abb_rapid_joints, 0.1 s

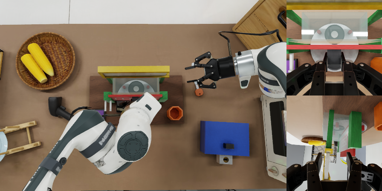R joints -4 29 3 -92 62 100 58, 656 -163 164, -7 88 -46, -99 -12 -7, 50. L joints -28 8 -10 -116 23 140 -51, 554 49 140, 37 3 -93, 0 -100 -3, 27. Camera 484 11 870, 13 1 -99, -1 -100 -1
T_ROB_R: MoveAbsJ [-3.8,29.1,3.1,-91.7,62.0,100.3,57.7], vmax, fine, tool0;
T_ROB_R: g_MoveTo 49.9;
T_ROB_L: MoveAbsJ [-27.5,7.6,-10.4,-116.4,22.7,140.2,-50.8], vmax, fine, tool0;
T_ROB_L: g_MoveTo 27.0;

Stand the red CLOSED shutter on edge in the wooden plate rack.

T_ROB_R: MoveAbsJ [-3.6,32.6,2.8,-84.9,53.7,96.1,50.0], vmax, fine, tool0;
T_ROB_R: g_MoveTo 49.8;
T_ROB_L: g_MoveTo 0.4;
